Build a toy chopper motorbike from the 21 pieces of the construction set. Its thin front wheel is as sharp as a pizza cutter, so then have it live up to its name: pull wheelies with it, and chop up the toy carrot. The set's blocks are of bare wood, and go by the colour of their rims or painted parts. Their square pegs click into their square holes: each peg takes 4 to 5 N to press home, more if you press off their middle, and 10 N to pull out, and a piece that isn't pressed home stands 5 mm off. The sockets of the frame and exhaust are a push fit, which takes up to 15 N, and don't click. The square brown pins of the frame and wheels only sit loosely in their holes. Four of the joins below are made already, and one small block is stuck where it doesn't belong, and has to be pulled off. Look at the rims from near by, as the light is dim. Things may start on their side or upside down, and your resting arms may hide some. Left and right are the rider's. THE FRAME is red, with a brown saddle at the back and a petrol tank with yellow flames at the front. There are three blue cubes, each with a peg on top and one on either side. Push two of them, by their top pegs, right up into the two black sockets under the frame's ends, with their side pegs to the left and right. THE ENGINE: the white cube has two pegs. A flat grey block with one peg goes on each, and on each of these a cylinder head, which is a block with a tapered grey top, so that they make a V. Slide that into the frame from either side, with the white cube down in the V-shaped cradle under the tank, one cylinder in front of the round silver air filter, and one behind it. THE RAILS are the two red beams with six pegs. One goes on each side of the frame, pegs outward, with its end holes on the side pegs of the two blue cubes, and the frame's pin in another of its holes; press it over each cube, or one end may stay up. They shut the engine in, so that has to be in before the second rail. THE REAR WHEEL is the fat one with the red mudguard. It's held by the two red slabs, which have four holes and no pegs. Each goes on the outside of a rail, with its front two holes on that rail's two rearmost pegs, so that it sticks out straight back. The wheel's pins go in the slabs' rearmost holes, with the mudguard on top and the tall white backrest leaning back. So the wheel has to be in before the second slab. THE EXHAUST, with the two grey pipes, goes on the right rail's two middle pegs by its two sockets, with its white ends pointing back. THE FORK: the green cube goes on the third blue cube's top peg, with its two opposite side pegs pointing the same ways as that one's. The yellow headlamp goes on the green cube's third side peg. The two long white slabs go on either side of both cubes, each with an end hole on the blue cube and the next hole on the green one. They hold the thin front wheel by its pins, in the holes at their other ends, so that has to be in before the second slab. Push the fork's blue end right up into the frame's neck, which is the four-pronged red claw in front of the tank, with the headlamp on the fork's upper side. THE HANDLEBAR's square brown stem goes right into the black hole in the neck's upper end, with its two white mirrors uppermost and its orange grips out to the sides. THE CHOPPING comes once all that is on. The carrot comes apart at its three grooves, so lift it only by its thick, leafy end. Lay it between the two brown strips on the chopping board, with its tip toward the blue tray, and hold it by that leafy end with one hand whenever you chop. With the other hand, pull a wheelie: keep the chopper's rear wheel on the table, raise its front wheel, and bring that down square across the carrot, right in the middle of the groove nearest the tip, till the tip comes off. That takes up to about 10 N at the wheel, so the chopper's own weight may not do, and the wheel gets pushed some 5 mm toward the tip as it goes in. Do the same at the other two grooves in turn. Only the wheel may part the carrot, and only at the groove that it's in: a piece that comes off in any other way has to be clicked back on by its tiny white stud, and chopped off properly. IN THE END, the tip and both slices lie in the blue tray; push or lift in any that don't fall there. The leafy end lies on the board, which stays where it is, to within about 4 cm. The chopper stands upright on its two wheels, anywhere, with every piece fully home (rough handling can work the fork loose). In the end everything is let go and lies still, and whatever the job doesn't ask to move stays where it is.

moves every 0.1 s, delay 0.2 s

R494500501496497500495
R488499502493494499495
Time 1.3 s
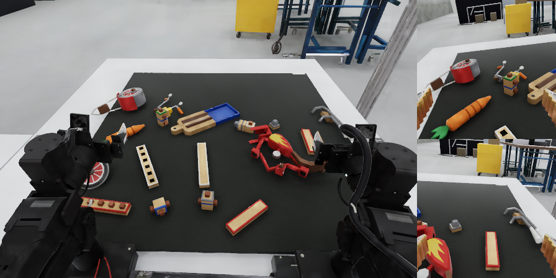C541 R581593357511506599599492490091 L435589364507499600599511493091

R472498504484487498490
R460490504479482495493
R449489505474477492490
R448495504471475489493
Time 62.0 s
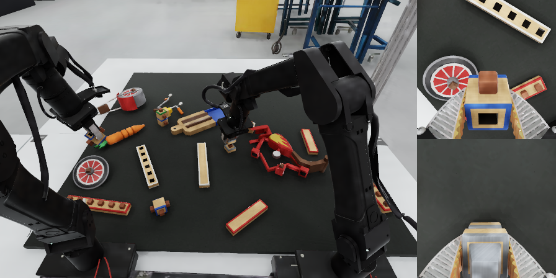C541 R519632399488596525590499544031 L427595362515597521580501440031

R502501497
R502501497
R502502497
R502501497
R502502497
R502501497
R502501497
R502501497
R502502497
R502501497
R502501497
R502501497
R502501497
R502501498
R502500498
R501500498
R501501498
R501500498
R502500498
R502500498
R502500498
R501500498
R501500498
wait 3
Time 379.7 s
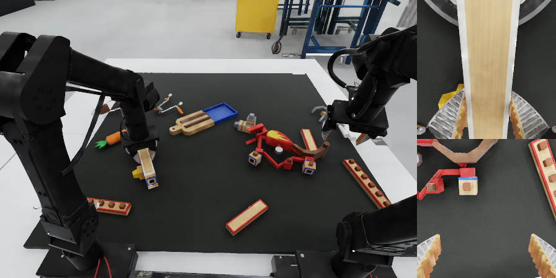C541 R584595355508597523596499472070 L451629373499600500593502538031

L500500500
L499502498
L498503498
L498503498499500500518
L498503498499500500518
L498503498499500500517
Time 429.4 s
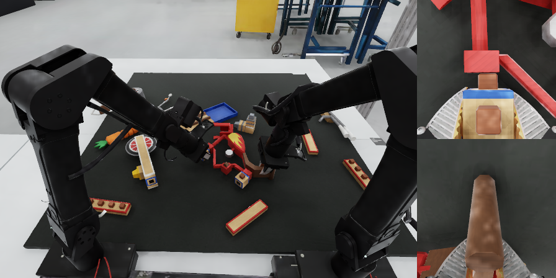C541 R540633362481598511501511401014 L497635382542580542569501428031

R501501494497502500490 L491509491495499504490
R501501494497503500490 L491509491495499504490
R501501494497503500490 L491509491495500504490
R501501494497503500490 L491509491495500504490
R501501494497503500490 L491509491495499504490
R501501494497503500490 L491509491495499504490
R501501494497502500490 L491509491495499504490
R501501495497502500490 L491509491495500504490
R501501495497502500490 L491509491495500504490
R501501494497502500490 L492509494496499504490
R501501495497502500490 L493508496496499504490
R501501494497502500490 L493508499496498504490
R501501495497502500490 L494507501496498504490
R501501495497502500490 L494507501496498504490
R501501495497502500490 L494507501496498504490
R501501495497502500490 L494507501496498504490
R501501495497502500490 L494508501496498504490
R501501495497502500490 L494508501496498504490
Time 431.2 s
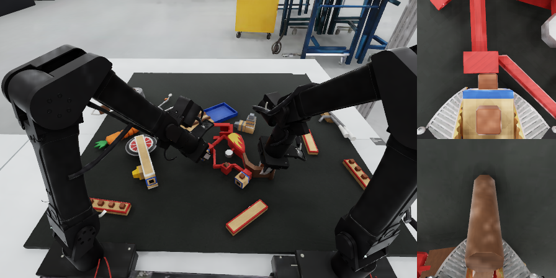C541 R540633362481598511501511401014 L497635382542581541569501428031

R501501495497502500490 L494508501496498504490
R501501495497502500490 L494508501496498504490
R501501495497502500490 L494508501496498504490
R501501495497502500490 L494508501496498504490
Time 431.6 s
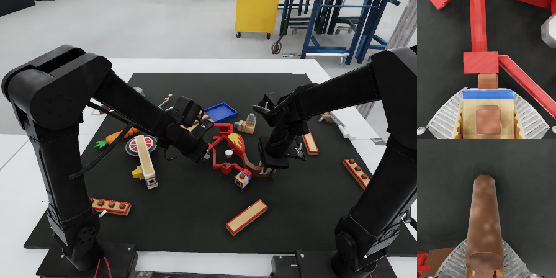C541 R540633362481598511501511401014 L497634382542581541569501428031

R501501495497502500490 L494508501497498504490
R501501495497502500490 L494508501497498503490
R501501495497502500490 L494508501497498503490
R501501495497502500490 L494508501497498503490
R501501495497502500490 L494508501497498503490
R501501495497502500490 L494508501497498503490
R501501495497502500490 L494508501497498503490
R501501495497502500490 L495508500497499503490
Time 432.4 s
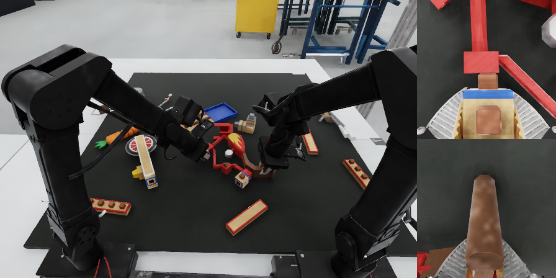C541 R540633362481598511501511401014 L497634382542581541569501428031

R501501495497502500490 L496508499497499503490
R501501495497502500490 L497506498498499502490
R501501495497502500490 L498504499
R501501495497502500490 L498503499
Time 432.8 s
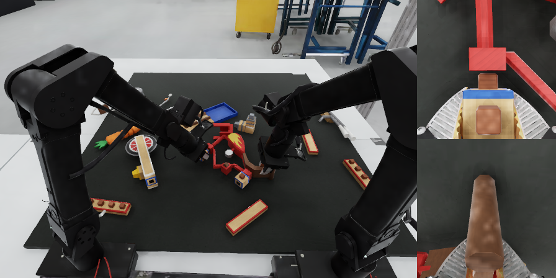C541 R540633362481598511501511401014 L496636382540583540570500429031

R501501495497502500490 L498503499
R501501495497502500490 L498503499
R501501495497502500490 L498503499
R501501495497502500490 L498503499
R501501495497502500490 L498503500
R501501495497502500490 L498503500
R501501495497502500490 L499502500
R501501495497502500490
R501501495497502500490
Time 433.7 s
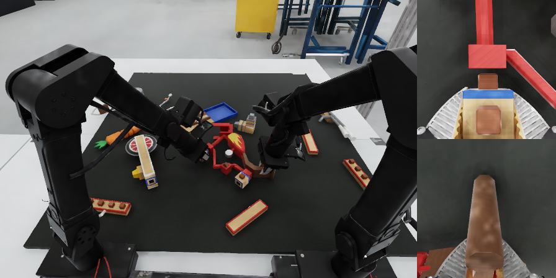C541 R540633362481598511501511401014 L496636382540583539570500429031

R502501495497502500490
R502501495497502500490 L500501501
R501501495497502500490 L500501502
R501501495497502500490 L501501503
R501501495497502500490 L501501503
R501501495497502500490 L501500503
R501501495497502500490
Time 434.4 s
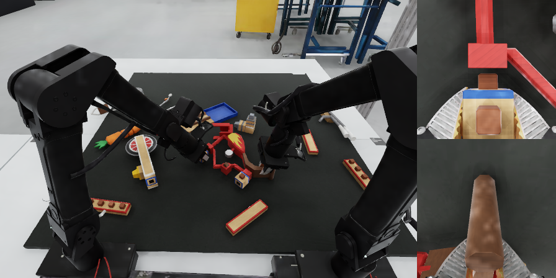C541 R540633362481598511501511401014 L496637382539583539570500429031

R501501495497502500490 L500499502
R501501495497502500490
R501501495497502500490
R501501495497502500490
R501501495497502500490
R501501495497502500490
R501501495497502500490
R502501495497502500490
R501501495497502500490
R501501495497502500490
R501501495497502500490
R502501495497502500490
R502501495497502500490
R501501495497502500490
R501501495497503500490 L501500501
R502501495497503500490 L502499502
R502501495497502500490 L503499503
R501501495497502500490 L503499502
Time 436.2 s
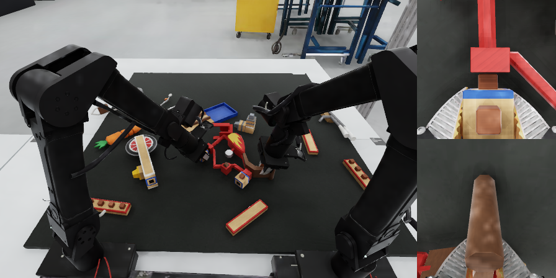C541 R540633362481598511501511401014 L496637383539583539571500429031

R501501495497502500490 L503500502
R502501495497502500490 L504499503
R502501495497502500490 L504499503
R501501495497502500490 L504498503
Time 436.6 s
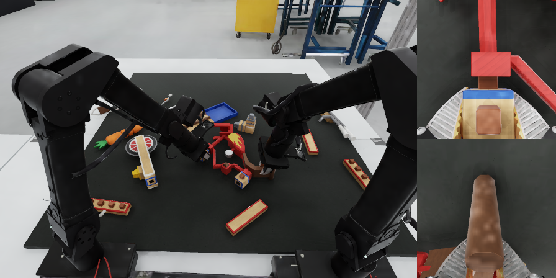C541 R540633362481598511500511401014 L496637384539584538571500429031

R501501495497502500490 L503498502
R501501495497502500490 L503498502
R501501495497502500490 L503498502
R501501495497502500490 L503498502
R501501495497502500490 L503498502
R501501495497502500490 L503498502
R502501495497502500490 L503498502
R501501495 L503498502
R501501495 L502498501
R501501495 L502498502
R501501495 L501498502
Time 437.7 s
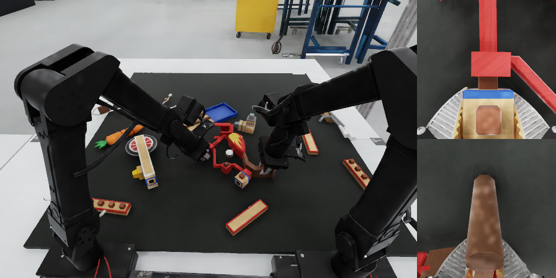C541 R540633362481598511499511401014 L497637384539584538571500429031

R501501495 L501498502
R501501495 L502498501
R501501495 L502498501
R501501495 L502498501
R501501495 L501498502
R501501495 L501498502
R501501495 L501498502
R501501495 L502498501
R501501495 L502498501
R501501495 L501498501
R501501495 L501498502
R501501495 L501498502
R501501495 L501498502
R501501495 L501498502
R501501495 L501498501
R501501495 L501498501
R501501495 L502498502
R501501495 L503498504
R501501495 L504497505
R501501495 L505497506
R501501495 L504497506
R501501495 L504496506
R501501494 L505496506
R501501494 L505496506
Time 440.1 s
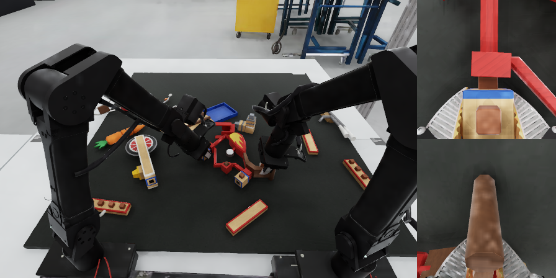C541 R540633362481598511497510401014 L498637385539584538571500429031

R501501494498498500490 L505496505
R501501494498497500490 L504496505
R501501494498497500490 L504496504
R501501494498497500490 L504496504
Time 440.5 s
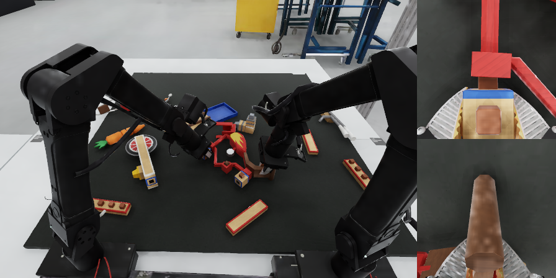C541 R540633362481598511496510401014 L498637386538584538571500429031

R501501494498497500490 L504496504
R501501494498497500490 L504496504
R501501494498497500490 L504496504
R501501494498497500490 L504496504
R501501494498497500490 L504496504
R501501494498497500490 L503496504
R501501494498497500490 L503496504
R501501494498497500490 L503496504
R501501494498497500490 L501496502
R501501494498497500490 L500496500
R501501494498497500490 L498496498
R501501494498497500490 L496496496
R501501494498497500490 L496496496
R501501495498497500490 L496496496
R501501495498498500490 L496496496
R500501495498498500490 L496496496
R500501495 L496496497
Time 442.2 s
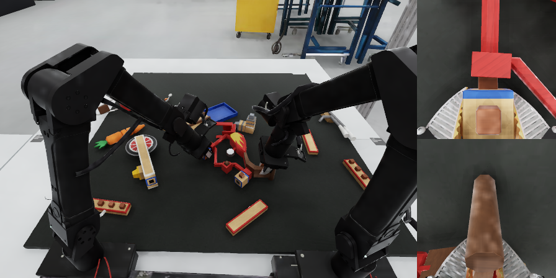C541 R540633362481598511497510401014 L498637385538584538571500429031

R501501495 L497496498
R501501495 L498496500
R501501495 L499496500
R501501495 L499496501
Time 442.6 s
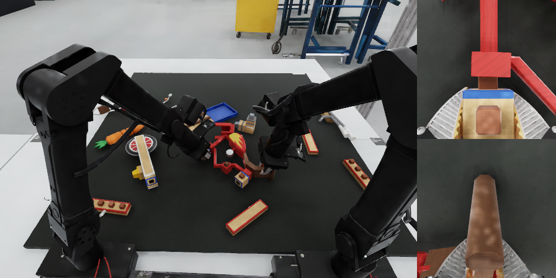C541 R540633362481598511499510401014 L497637384539584538571500429031

R501501495 L499496501
R501501495 L499496501
R501501495 L499496501
R501501496 L499496501
R501501496 L499496500
R501501496 L500496500
R501501496 L501497501
R501501496 L501496501
R501501496 L501496501
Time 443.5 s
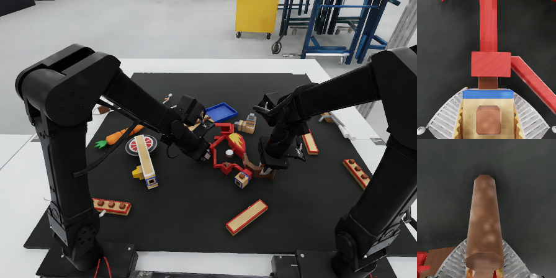C541 R540633362481598510499510401014 L497637384539584538571500429031

R501501496 L501496501
R501501496 L501497502
R501501496 L501496502
R501501496 L501496502
R501501496 L501497501
R501501496 L501496502
R501501496 L501497502
R501501496 L501496502
R501501496 L501496501
R501501496 L501497501
R501501496 L501497501
R501501496 L501496502
R501501496 L501497502
R501500496 L501497502
R501500496497501499490 L501498501
R501500496497501499490 L501499501
R501500496497501499490 L501500501
R501499496496501498490
R501499496496501498490 L501501502
R501499497496501498490 L501501502
R500498500497501498490 L501500504
R500498500497502497490 L501501505
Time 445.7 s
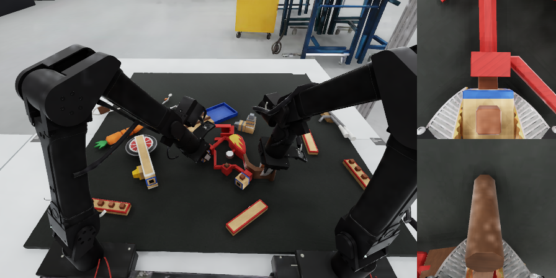C541 R540633361481598508500509400014 L497637383539584538570500429031

R500498501497502497490 L502501506
R501498501498502497490 L502500506
R501498502499502497490 L502500507
R501498502499502497490 L502500507
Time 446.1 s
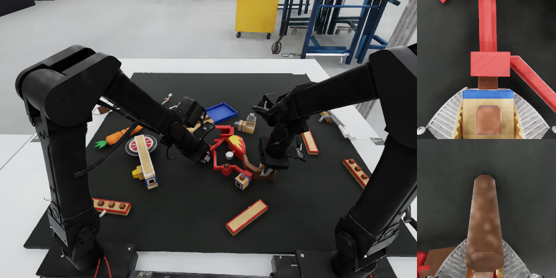C541 R540633361481598506500506400014 L497638382538585537570500429031

R501498502499502497490 L502500507
R501498502499502497490 L502500507
R501498502499502497490 L502500507
R501498502499502497490 L502499507
R501499502500501497490 L502500506
L501500505
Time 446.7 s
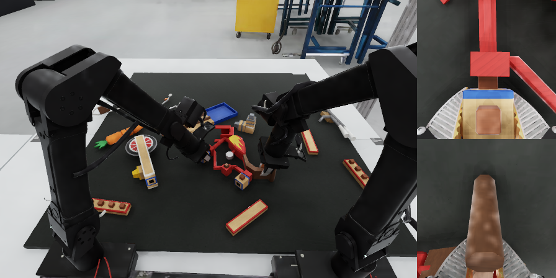C541 R540632361481598505499505400014 L497638383539584538570500429031

R502501502 L501501505
R502501502 L501501505
R502501502 L501501505
R502501502 L501501505
R502501502 L501501505
R502501501 L500501504
